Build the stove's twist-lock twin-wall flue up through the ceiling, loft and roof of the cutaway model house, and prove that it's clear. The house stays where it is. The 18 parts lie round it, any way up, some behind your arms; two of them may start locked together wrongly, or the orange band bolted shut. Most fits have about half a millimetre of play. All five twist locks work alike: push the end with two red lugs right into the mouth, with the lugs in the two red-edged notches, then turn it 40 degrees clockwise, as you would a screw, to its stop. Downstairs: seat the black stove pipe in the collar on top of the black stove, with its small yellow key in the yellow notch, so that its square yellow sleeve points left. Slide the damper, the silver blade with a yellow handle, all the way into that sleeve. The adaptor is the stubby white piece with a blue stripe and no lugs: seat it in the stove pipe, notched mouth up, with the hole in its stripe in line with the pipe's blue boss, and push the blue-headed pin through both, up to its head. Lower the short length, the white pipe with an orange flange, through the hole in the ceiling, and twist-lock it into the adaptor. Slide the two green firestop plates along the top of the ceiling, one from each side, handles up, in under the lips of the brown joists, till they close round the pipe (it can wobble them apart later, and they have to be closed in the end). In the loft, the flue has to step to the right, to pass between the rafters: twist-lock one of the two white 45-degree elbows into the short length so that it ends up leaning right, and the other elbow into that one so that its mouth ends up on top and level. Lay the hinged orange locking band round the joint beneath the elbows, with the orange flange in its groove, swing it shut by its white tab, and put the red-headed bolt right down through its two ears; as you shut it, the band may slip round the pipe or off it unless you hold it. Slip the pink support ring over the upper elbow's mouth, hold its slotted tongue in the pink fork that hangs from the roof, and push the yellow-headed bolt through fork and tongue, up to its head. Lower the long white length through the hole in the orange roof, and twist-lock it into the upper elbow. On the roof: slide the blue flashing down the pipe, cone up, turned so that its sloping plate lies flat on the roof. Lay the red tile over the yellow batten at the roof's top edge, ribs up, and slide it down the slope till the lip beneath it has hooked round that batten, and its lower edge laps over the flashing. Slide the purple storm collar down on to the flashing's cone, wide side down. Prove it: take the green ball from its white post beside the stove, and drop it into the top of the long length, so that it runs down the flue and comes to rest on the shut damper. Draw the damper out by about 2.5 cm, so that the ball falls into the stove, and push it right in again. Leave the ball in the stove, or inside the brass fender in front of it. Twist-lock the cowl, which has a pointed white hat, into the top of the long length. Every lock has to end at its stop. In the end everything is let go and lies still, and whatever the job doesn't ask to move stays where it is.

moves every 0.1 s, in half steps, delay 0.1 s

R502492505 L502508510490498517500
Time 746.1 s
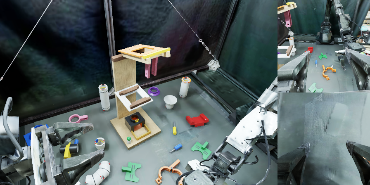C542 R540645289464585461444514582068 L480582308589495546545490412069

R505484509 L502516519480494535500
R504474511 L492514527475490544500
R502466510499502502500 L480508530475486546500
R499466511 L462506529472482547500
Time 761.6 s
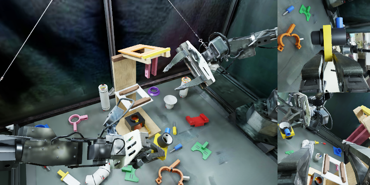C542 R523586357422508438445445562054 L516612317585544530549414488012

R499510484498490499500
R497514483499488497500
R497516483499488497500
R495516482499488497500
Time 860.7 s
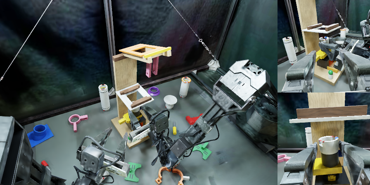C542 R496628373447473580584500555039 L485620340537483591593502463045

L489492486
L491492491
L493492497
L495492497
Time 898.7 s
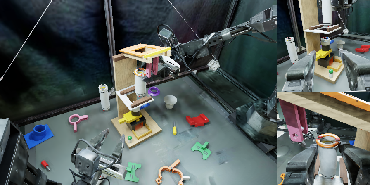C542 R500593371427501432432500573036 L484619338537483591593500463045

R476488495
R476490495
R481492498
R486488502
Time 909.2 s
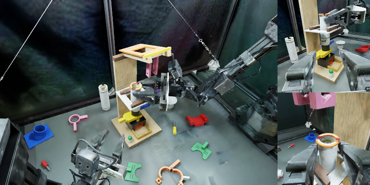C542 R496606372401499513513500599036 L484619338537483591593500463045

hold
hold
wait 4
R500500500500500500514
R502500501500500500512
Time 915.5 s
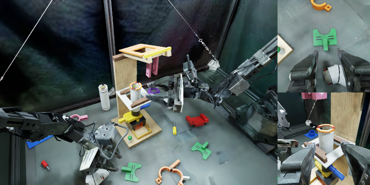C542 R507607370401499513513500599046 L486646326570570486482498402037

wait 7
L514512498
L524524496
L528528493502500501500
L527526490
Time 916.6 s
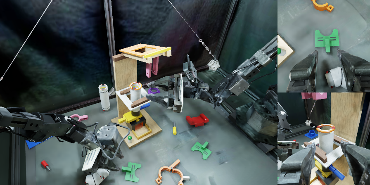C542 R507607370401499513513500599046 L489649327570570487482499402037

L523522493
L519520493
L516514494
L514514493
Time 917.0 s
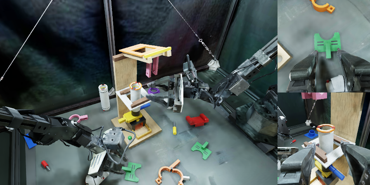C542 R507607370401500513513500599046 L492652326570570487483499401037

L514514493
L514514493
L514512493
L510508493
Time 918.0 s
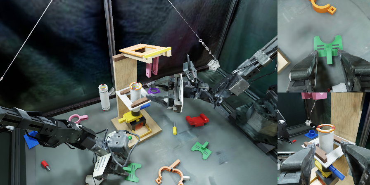C542 R507607370401500513513500599046 L494654326570570487483499402037

L502502496
hold
hold
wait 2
L498502499500500500464
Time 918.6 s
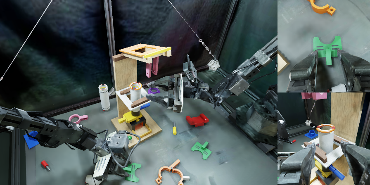C542 R507607370401500513513500599046 L495654326570570487482499402036

L498502499500500500464
L498502499500500500477
L497502501500500500493
L497500501500500500493
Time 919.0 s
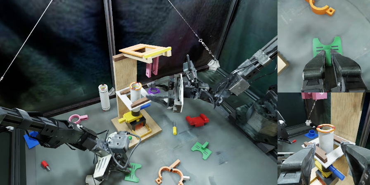C542 R507607370401500513513500599046 L495654325570570487482499402008

L496502500500498500493
hold
hold
hold
hold
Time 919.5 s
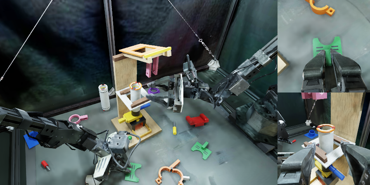C542 R507607370401500513513500599046 L495654325571570487482500402008

L499480502
L500460504
L490436535500482504493
L483418567501468507493
L476406590506458507493
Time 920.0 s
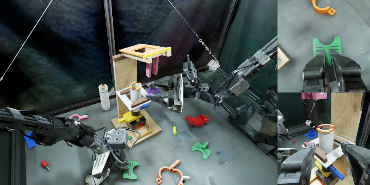C542 R507607370401500513513500599046 L492648329568572492492496400008

L473400598509454504493
L470398594512454503493
L467396591513454501493
L466398583514458498493
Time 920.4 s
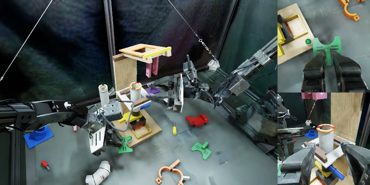C542 R507607370401500513513500599046 L486633343565575512522497402008

L468400574513460495493
L473408564514466493493
L475416555514470493493
L479426545512474492493
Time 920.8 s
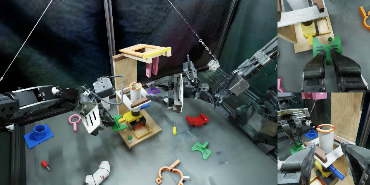C542 R507607370401500513513500599046 L480621353561573529543501410008

L484430539512478492493
L495444535510484493493
L505452533509488495493
L513464528508494497493
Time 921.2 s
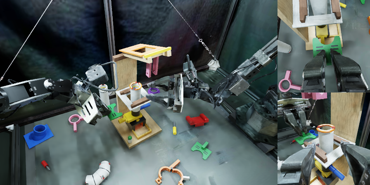C542 R507607370401500513513500599046 L477615358559571538552502415008

L522472523508498497493
L523478517506500496493
L518482513
L514484508
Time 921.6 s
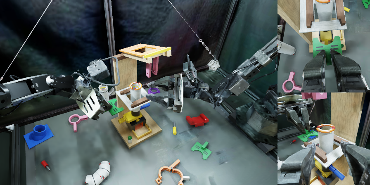C542 R507607370401500513513500599046 L478613360559571539553503415008

L512482508
L512484508
L512484508
L511488505
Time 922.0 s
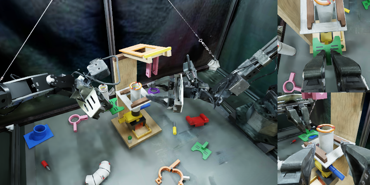C542 R507607370401500513513500599046 L479612361559570540553503415008

L508492502
L504496502
hold
hold
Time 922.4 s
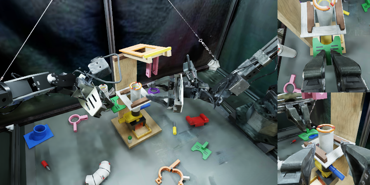C542 R507607370401500513513500599046 L480611361560569541553504415008

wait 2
L500500500496502500493
L497502501492504498493
L497504501492502498493
L497502507
L499500506
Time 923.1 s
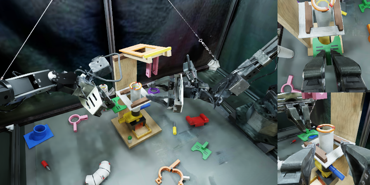C542 R507607370401500513513500599046 L481611361561570537552500415008

L499500506
L498500504
hold
hold
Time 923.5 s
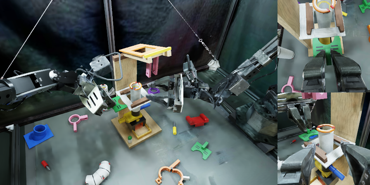C542 R507607370401500512512500599046 L481611361561570537552500414008

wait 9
L504500502499502502493
L505500503
L507500503
L507500503
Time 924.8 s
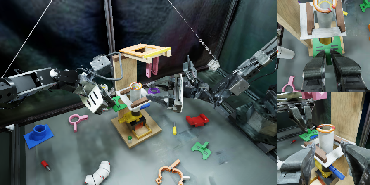C542 R507607370401500512512500599046 L481611362561571537552500414008

L508500502
L509500500
L514500502
L518502504
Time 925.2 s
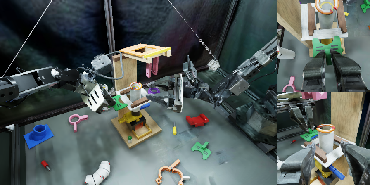C542 R507607370401500512512500599046 L481612363560571537552500415008

L519498502
L518498504
L521500503
L523500506
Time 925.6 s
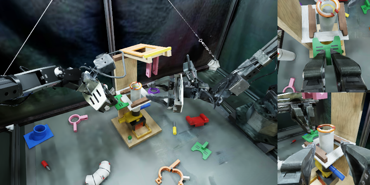C542 R507607370401500512512500599046 L483612365560571537553499415008

L526498505
L521498503
L513498501
L509498500
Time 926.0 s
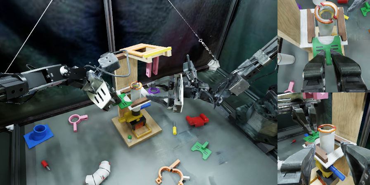C542 R507607370401500512512500599046 L485612366560571536552499414008

L507500499
L504500500
L505498498
L505500498
L505498498
hold
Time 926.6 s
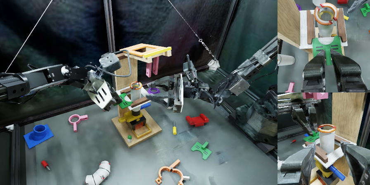C542 R507607370401500512512500599046 L486612366560571536552500414008

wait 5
L491500496500502500493
L482498492
L484498491
L479498488
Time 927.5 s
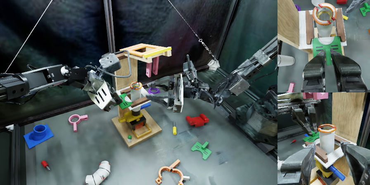C542 R507607370401500512512500599046 L486611365561571536550500414008

L476500489498502499493
L475500488
L474498490
L476496489
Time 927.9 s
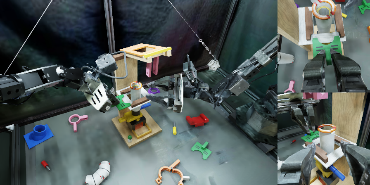C542 R507607370401500512512500599046 L483612364562571535549499413008

L477498487
L480500491
L484500492
L487500494
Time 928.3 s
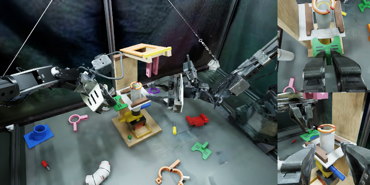C542 R507607370401500512512500599046 L481611363562571535549499413008

L490498498
L491500496
L491500496
L491500496
L493500497
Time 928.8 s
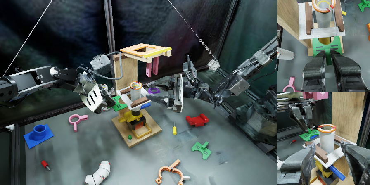C542 R507607370401500512512500599046 L480611362562571535550499413008

L496500500
hold
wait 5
L503502499499502497493
L504500500
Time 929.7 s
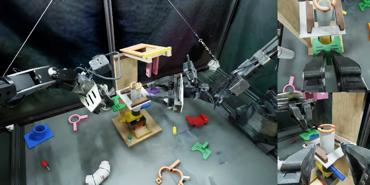C542 R507607370401500512512500599046 L480611362562570534549499413008

L504502500
L505502503
L507502503
L507504503
L507504503
L508504502
L507504503
L507502503
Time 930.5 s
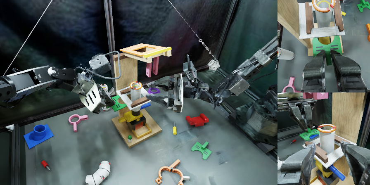C542 R507607370401500512512500599046 L480611362563570534549499413008

L505502503
L506500501
L504500502
hold
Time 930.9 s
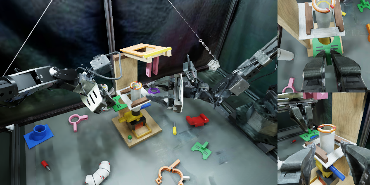C542 R507607370401500512512500599046 L481611362563570534549499413008

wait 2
L502500501500502500493
L504500502
L504500502
L504500502
L506500501
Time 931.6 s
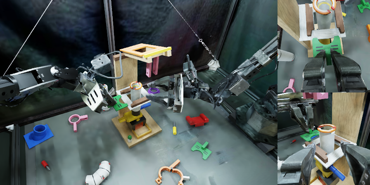C542 R507607370401500512512500599046 L482611363563570534549499413008

L505502503
L511500505
L515500507
L512500508
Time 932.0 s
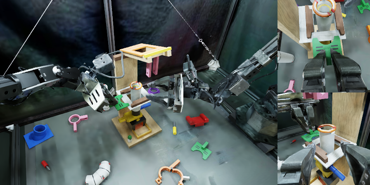C542 R507607370401500512512500599046 L483611364563570534548498413008

L512500508
L509502509
L514500508
L514500508
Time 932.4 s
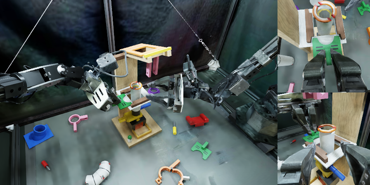C542 R507607370401500512512500599046 L485612365563570533548498412008

L510500507
L505498504
hold
hold
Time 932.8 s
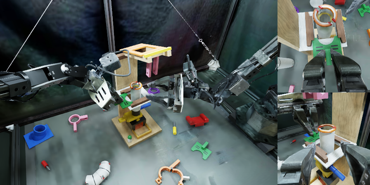C542 R507607370401500512512500599046 L487612366563570533548498412008

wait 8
L506498505
L514498508
L517498510
L512498508
